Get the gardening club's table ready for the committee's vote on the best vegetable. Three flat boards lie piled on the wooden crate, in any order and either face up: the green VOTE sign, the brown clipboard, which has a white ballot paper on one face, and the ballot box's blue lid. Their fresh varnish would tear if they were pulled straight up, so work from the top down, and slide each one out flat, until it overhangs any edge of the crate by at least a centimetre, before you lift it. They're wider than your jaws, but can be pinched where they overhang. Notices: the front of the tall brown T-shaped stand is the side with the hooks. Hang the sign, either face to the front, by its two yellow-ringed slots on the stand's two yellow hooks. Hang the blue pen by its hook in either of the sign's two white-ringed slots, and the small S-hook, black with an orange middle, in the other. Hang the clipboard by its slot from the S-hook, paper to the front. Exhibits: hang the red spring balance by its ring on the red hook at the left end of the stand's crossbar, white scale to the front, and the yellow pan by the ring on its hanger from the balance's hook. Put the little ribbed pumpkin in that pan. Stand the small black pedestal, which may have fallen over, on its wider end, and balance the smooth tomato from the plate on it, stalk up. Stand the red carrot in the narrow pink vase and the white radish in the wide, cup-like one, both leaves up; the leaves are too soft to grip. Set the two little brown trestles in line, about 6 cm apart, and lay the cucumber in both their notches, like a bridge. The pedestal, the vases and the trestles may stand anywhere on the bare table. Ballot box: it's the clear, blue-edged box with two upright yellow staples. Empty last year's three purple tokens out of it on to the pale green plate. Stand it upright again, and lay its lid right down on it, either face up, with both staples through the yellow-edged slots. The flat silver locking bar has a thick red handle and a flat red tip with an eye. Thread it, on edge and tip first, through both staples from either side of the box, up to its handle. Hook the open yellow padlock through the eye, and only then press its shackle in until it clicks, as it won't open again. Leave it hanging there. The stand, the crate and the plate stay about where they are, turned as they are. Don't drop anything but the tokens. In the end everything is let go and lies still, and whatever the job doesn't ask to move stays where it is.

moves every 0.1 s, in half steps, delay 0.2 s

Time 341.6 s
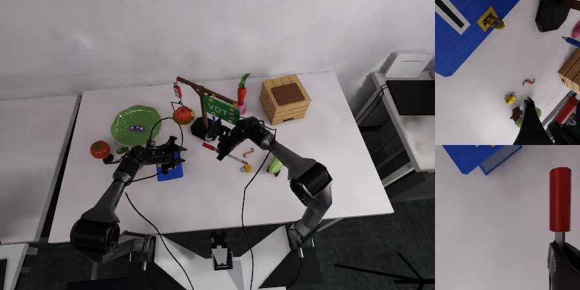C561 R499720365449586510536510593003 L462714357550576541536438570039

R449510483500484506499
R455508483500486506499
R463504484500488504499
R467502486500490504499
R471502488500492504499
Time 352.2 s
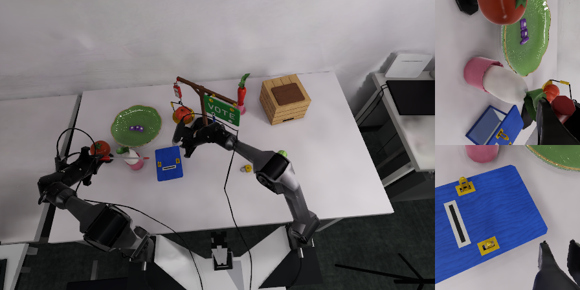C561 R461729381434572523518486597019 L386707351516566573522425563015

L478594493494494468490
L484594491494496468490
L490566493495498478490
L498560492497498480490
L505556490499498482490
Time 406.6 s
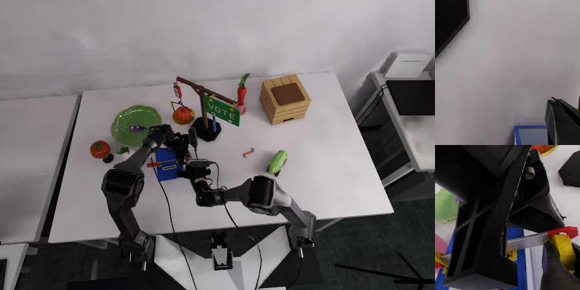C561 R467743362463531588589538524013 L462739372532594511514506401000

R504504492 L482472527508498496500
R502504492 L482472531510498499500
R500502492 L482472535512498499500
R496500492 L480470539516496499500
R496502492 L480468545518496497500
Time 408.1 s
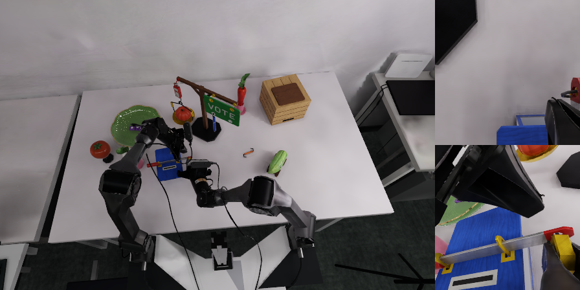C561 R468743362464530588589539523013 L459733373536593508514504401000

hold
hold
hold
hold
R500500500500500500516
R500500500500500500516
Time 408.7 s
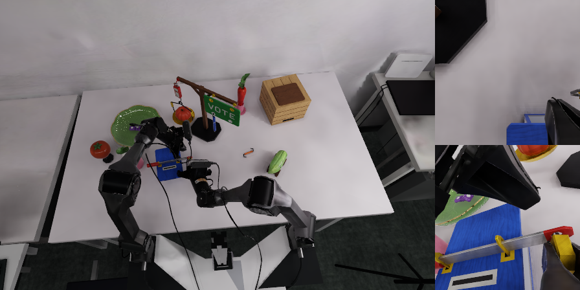C561 R468743362464530588589539523013 L458732375536592512515507401000

R500500500500500500513
hold
hold
hold
hold
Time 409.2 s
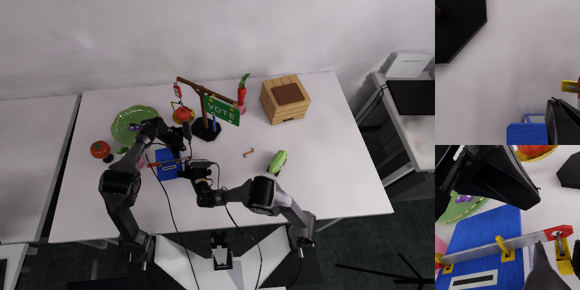C561 R468743362464530588589539523028 L458732375536592512515507401000

R507494486
R514488473
R511490477
R513486477
R513486481
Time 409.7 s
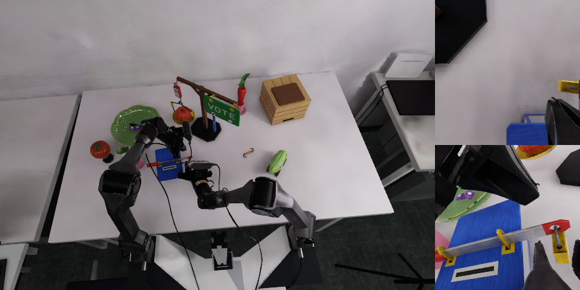C561 R468743359463531588589539524028 L458732375536592512515507401000

R515486479
R513486483
R513488487
R513488489
R513490489
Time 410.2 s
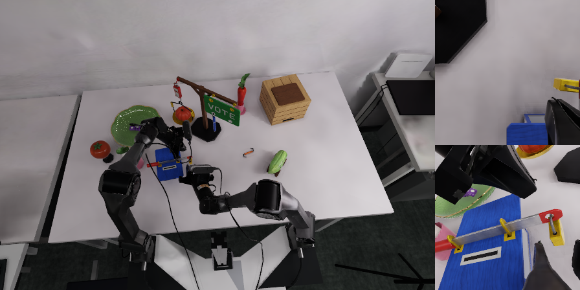C561 R470740354463531588589539524028 L458732375536592512515507401000

R511490489
R509490490
R508494496
R506494500
R506496502
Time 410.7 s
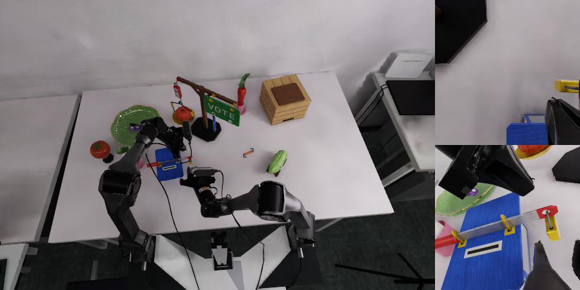C561 R472739351463531588589539524028 L458732375536592512515507401000

R504496504
R504496504
R504496502
R504498502
hold
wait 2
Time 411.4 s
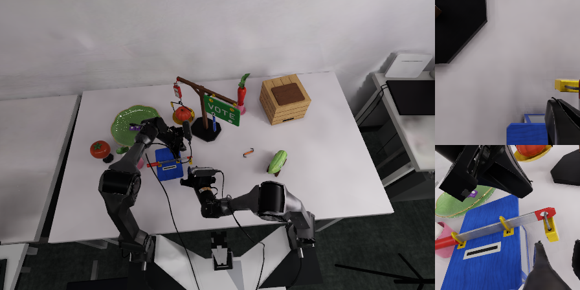C561 R472739352464530588589539523028 L458732375536592512515507401000

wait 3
R512486505489498509509 L481480489502488502500
R526474509481498521509 L463458478504478502500
R524476509481498521505 L463460476502478502500
R530476508477496525500 L455460472502470500500
R534478504474494527500 L448462465502466500500
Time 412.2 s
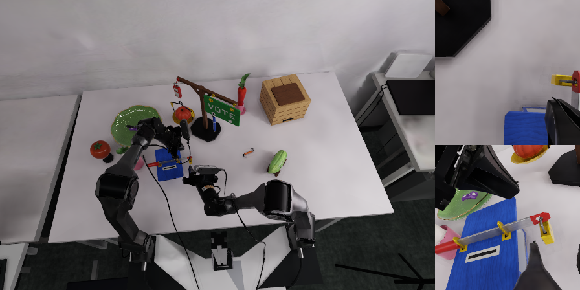C561 R475736352462532587587545521036 L456727374535592517520510403000

R530482502479494523500 L454470467502470500500
R542482498475496525500 L452468467504466502500
R556482495470496528500 L446468465504460500500
R571488490466498528500 L442468463506456500500
R577496486466498528500 L444472465506456498500
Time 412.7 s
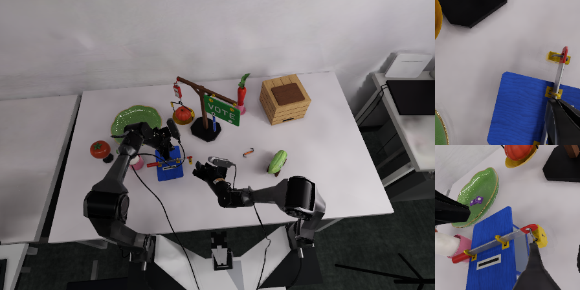C561 R483731352455538581578561514036 L447718368531591527539514409000

R563502483473498521500 L457482474506466498500
R563512479473498515500 L461490476504468498500
R565520476471500512500 L461492478506468498500
R574528474469502510500 L459492476506466498500
R574536472467504508500 L459492476506466498500
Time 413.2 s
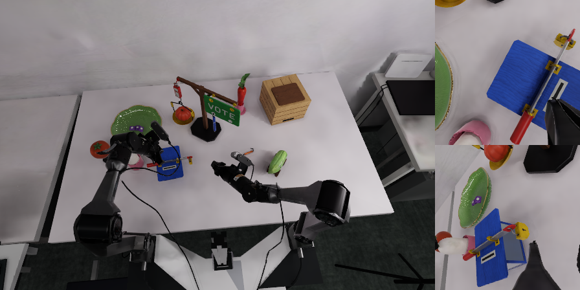C561 R498729349449545573566575500036 L439712361524589538561517422000

R574542470468504504500 L459494478506468498500
R572546470466506502500 L461494478506468496500
R572552472464510496500 L457496476508464496500
R570558474460512494500 L455496472510460495500
R553546481468510492500 L463500478508468496500
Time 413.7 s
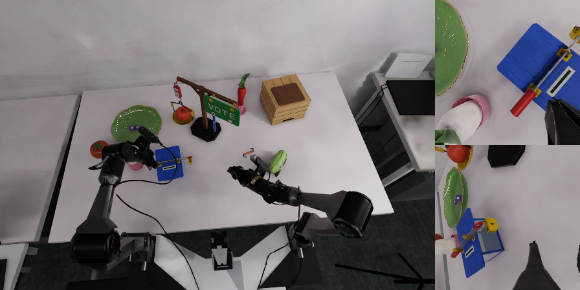C561 R512734344449556566562577483036 L432709356517587546574520436000

R549544491466514490500 L461500476510466497500
R550544499465516488500 L459500474512462495500
R547540511461520486500 L454500467514456493500
R541536520459522484500 L452500467516454493500
R534528534459526480500 L452502465517454491500
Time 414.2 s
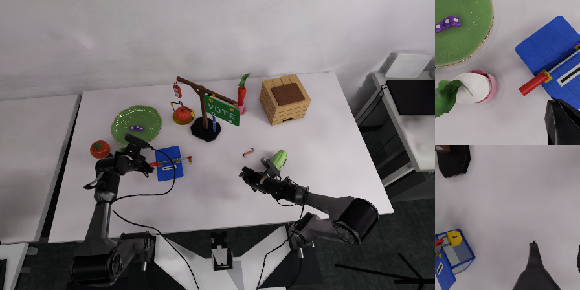C561 R524743341460573555563566458036 L424707349506582557589521460000

R532524544459526478500 L454504465519454491500
R529518556461530478500 L456504466519456489500
R527514564461530478500 L458506466519456489500
R520508571459530480500 L458506464521456489500
R518506575459530480500 L460508462523456489500
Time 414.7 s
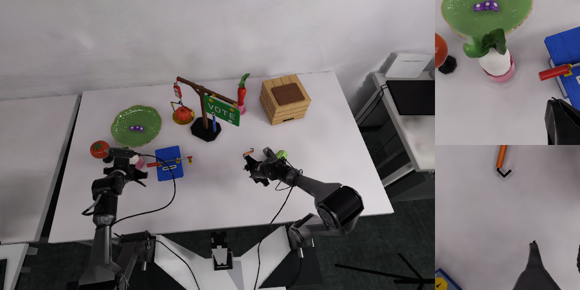C561 R529745349477589540560545433036 L417707341492575566598518491000

R512506571461528482500 L464508464521460491500
R511506561465526484500 L470508470519466491500
R509506549469522486500 L473506474516472493500
R510508529476514491500 L481506485512482495500
R509508521478512493500 L488506493506490498500
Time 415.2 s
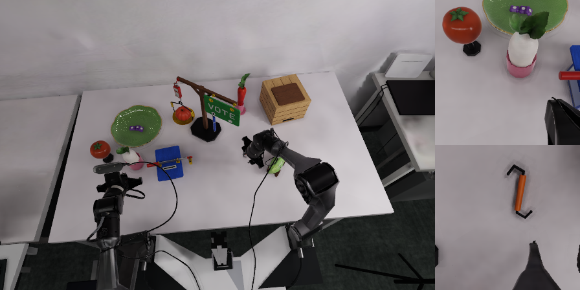C561 R529744364491597523551524417036 L411707333479566572598511518000

R507508518480510493500 L494504500
R505506518480512493500 L498504502
R505506514482512495500 L498504502
R505506512482510495500 L498506502
R505506510484510495500 L500504502
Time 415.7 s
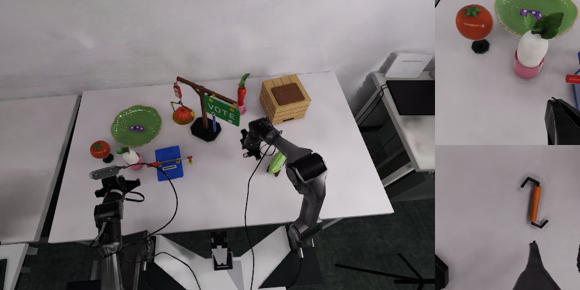C561 R527744371497599512545512412036 L409708331475563573596508527000

R503508510484510495500
R503506510484510497500
R506508504486508497500
R508506498490506497500
R508506496492506498500
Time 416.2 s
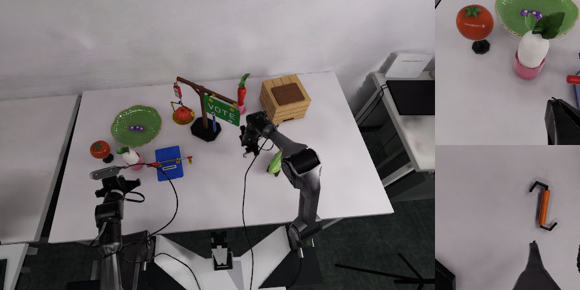C561 R527743375499600506543506410036 L409708331474563573596508527000

R506506496492506498500
R506506496492504498500
R508508494492504498500
R506506494494504500500
R504504498
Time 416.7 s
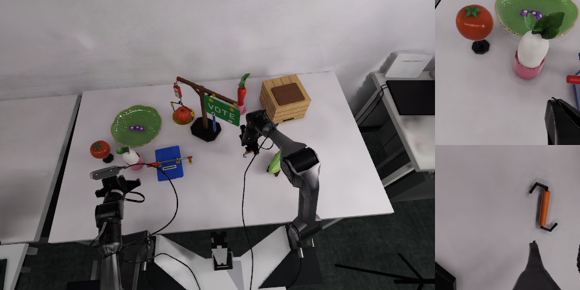C561 R527744375499600504542504409036 L409708331474563573596508527000

hold
hold
hold
hold
hold
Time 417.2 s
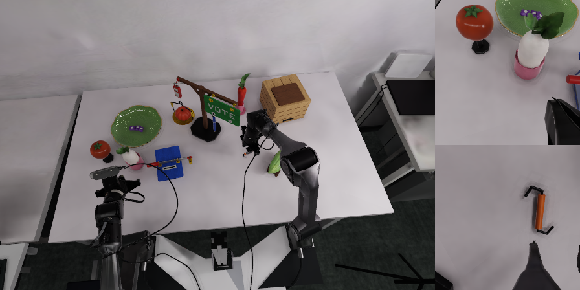C561 R528744375500600502540502408036 L409708331474563573596508527000

R496522498
R494538498
R492546498
R492546498
R492540498
R492534498
R492528498
R492522498
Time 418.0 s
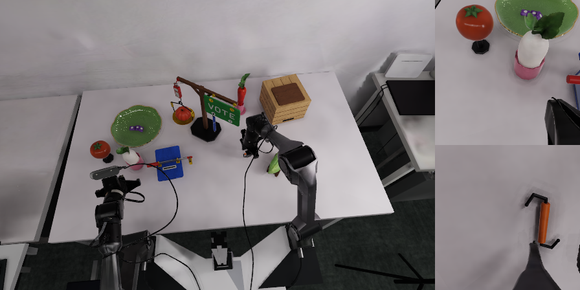C561 R528752374500600501539501408036 L409708331474563573596508527000

R494522498
R494522496
R492524496
R492520496
R494514498
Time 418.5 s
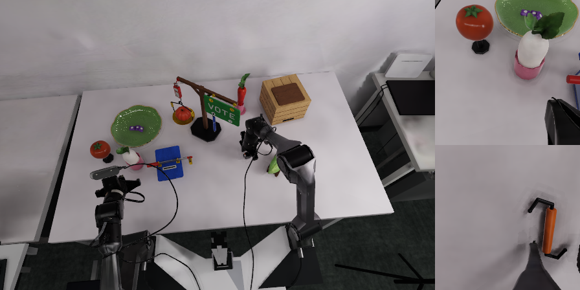C561 R527755374500600501539501408036 L409708331474563573596508527000

R494508498
R496506498502496500495
R496506496502496500495
R496506496502496500490
R496504498500498500490
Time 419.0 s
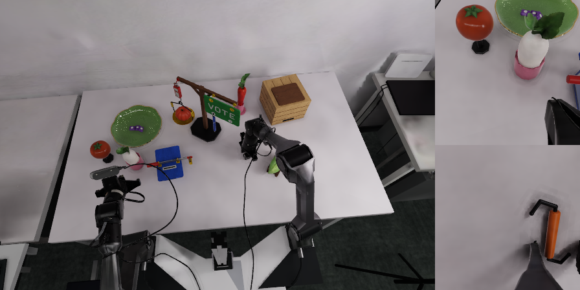C561 R527757374500600501539501408033 L409708331474563573596508527000

R496504498500498500490
R498504500500498500490
R498502500500498500490
R500502500500498500490
R500502500500500500495
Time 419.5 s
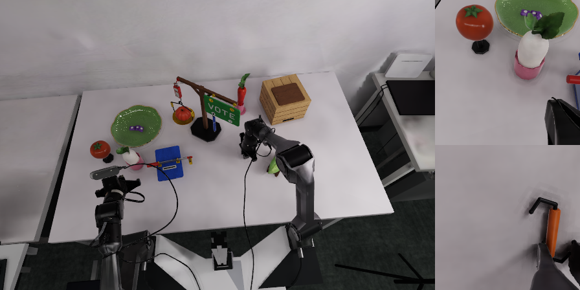C561 R527757374500600501540501408021 L409708331474563573596508527000

R500502500500500500495
R500502500500500500495
R500502500500500500505
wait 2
R500486500
R500468500
R504446508504498498500
R507422516510496497500
R516426541522490493500
